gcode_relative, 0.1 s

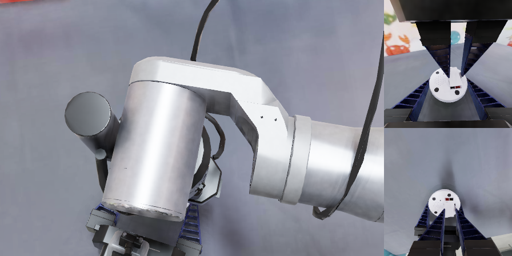R 361 -25 67, 0 0 -100, -47 -88 0, 28. L 366 -10 40, 80 -55 -24, -56 -83 1, 88. Camera 309 -40 754, 17 -4 -98, -28 -96 -1

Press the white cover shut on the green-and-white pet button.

T1 G91 G1 X-0.3 Y-0.6 Z-2.0 A0.0 B-0.1 C0.0 S15.9
T2 G91 G1 X0.0 Y0.0 Z0.0 A0.0 B0.0 C0.0 S75.0
